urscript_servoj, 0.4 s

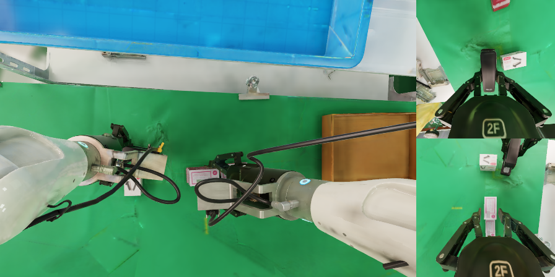R joints 106 -55 -90 80 -81 -61 37, 371 -68 71, -1 42 -91, 100 4 0, 49. L joints -124 83 135 -53 55 57 -22, 432 119 35, -1 -6 -100, -98 21 0, 33. Camera 467 -11 679, -1 -9 -100, -2 -100 9
servoj([1.8521, -0.9676, -1.5759, 1.4031, -1.4116, -1.0641, 0.6519]) # right
rq_move(126) # right
servoj([-2.1614, 1.4528, 2.3506, -0.9276, 0.9660, 0.9908, -0.3776]) # left
rq_move(168) # left

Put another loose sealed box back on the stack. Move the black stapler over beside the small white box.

servoj([1.8233, -0.8904, -1.5542, 1.3359, -1.3597, -1.0875, 0.4952]) # right
rq_move(123) # right
servoj([-2.0188, 1.4701, 1.9147, -0.9298, 1.4070, 1.1792, -0.7462]) # left
rq_move(195) # left
